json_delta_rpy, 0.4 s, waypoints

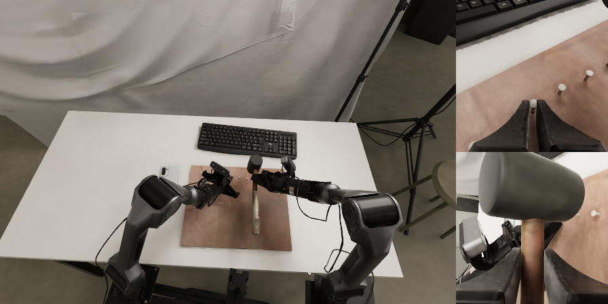R 339 -76 124, 40 80 -45, 3 -50 -86, 19. L 386 24 29, 67 -45 -59, -56 -83 0, 6. Camera -104 15 946, 56 2 -83, 5 -100 1

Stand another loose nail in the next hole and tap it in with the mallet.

{"right": {"position": {"x": 0.0, "y": 0.0, "z": 0.1}, "grip": 0.00}, "left": {"position": {"x": 0.6, "y": -0.5, "z": -8.0}, "rotation": {"roll": 0.5, "pitch": 0.3, "yaw": -0.3}, "grip": 0.00}}
